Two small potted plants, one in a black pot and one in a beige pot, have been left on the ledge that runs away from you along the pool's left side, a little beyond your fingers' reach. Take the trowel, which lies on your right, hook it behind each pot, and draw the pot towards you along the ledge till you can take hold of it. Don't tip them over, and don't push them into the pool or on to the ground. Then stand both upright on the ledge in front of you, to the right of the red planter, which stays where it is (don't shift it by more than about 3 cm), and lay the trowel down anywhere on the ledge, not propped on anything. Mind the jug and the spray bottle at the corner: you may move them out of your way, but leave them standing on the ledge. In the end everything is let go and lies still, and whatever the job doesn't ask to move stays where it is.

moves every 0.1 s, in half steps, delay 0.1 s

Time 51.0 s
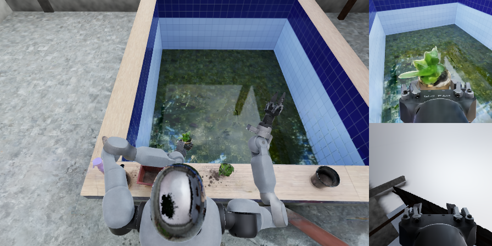C556 R622685426536435566514433427058e602760289 L501810422523559578595504469067e407716357

L684458335500542490490e573506522
L611464362500530494490e555502513
L596458369504528496490e559502511
L598462371500528494490e555504509
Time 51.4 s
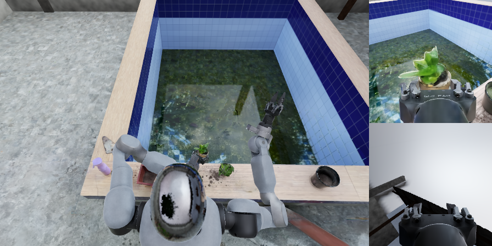C556 R622685426536435566514433427058e602760289 L533801391545555571584502445067e419716361

L530488451500508498490e520502503
L504500490
L502502496
L502502496
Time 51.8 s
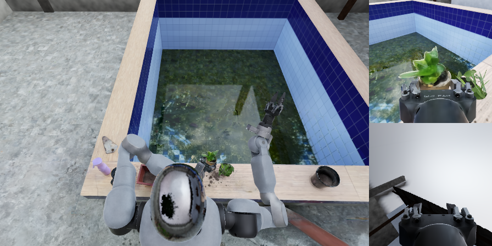C556 R622685426536435566514433427058e602760289 L541797380551554567580500439067e426717362

L502502496
L502502496
hold
hold
hold
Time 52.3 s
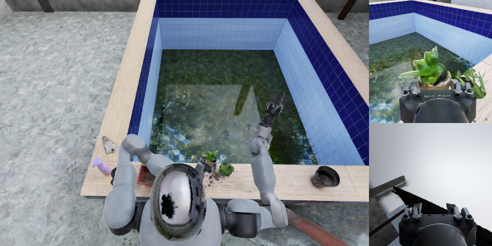C556 R622685426536435566514433427058e602760289 L541798380551554567579500439067e426717362

hold
L500512496
L500524494
L498546490
L499558488e495556478
L499566484e493564472
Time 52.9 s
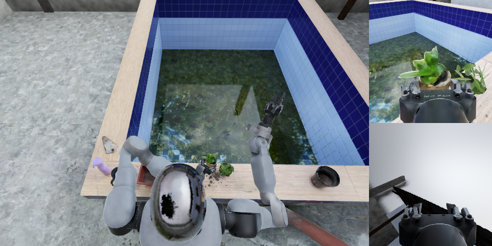C556 R622685426536435566514433427058e602760289 L542804378552553567579500439067e427721360

L495568486
L495564488
L497564486
L500556490e495550470
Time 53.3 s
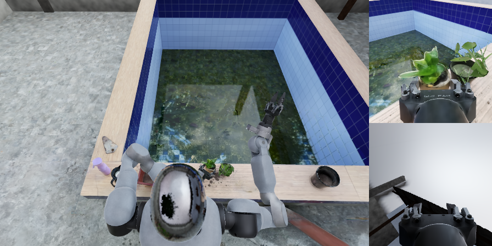C556 R622685426536435566514433427058e602760289 L541817375551554567579500439067e427732356

L500548494e488550469
L496536500
L496522504
L498508504500500502519
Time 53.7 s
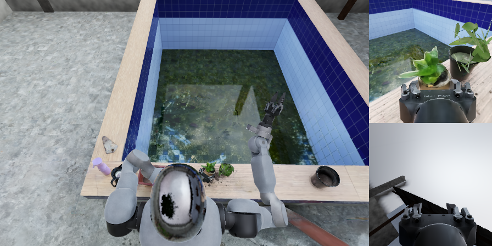C556 R622685426536435566514433427058e602760289 L541825373551554567579500439067e427740351

L500502500500502500519e492508492
L502500500500502500516e492508492
L496504498498500502506
hold
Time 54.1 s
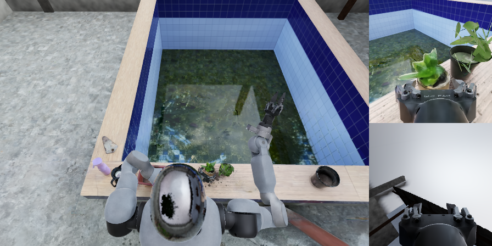C556 R622685426536435566514433427058e602760289 L542826374552554567579500439085e426741350

hold
hold
hold
L489492488494500504500
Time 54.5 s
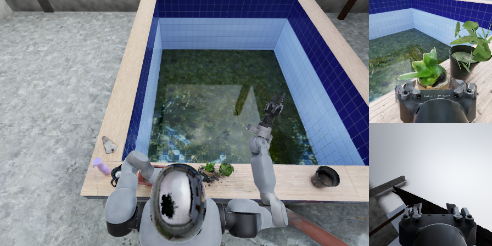C556 R622685426536435566514433427058e602760289 L542826373551554566579500439085e425740351

L481484479490500508500
L474462461485500511500
L465450446477500515500e464476508
L470426459483502511500e460472508
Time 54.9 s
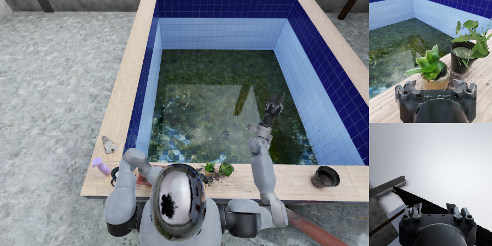C556 R622685426536435566514433427058e602760289 L535822368545565561579501439085e422736352

L477414477490502504500
L480408495
L482404501
L486422503
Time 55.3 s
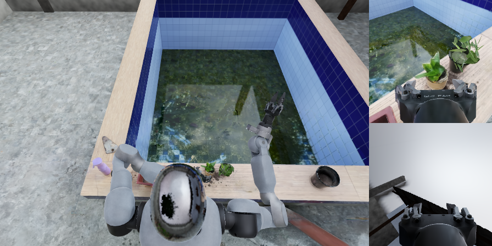C556 R622685426536435566514433427058e602760289 L529806365543571556579501439085e415729354

L492442500
L496472500
L500490502
hold
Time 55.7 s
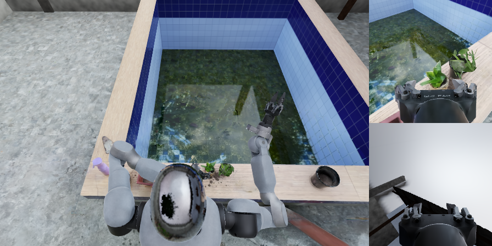C556 R622685426536435566514433427058e602760289 L528796365543570556579500439085e411724356

hold
hold
hold
hold
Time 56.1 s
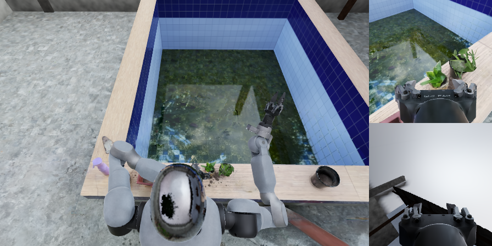C556 R622685426536435566514433427058e602760289 L528796365543570556579501439085e411724356

hold
hold
hold
hold
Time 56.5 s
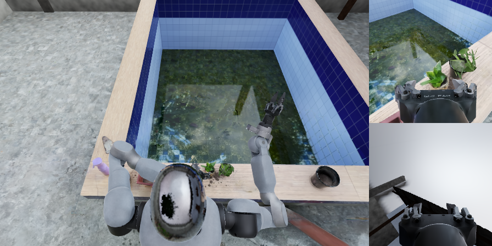C556 R622685426536435566514433427058e602760289 L528796365543570556579501439085e411724356

hold
hold
hold
hold
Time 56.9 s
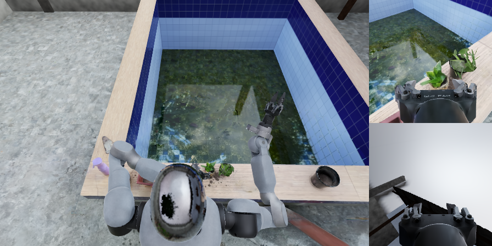C556 R622685426536435566514433427058e602760289 L528796365543570556579501439085e411724356

done
